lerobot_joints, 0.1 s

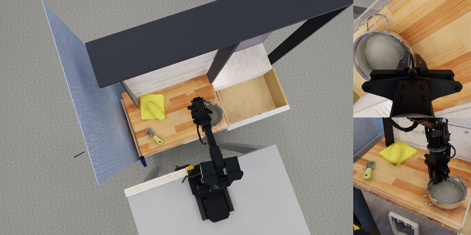R joints -8 14 26 -8 53 29, 284 -58 41, -9 -12 -99, 52 84 -15, 6. Camera 212 78 950, 9 -4 -100, -30 -95 1
{"j1.pos": -7.5, "j2.pos": 14.3, "j3.pos": 26.3, "j4.pos": -8.2, "j5.pos": 52.9, "j6.pos": 29.4, "grip.pos": 12}

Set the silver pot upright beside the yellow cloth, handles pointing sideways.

{"j1.pos": -7.6, "j2.pos": 12.9, "j3.pos": 26.5, "j4.pos": -7.7, "j5.pos": 51.9, "j6.pos": 29.3, "grip.pos": 0}
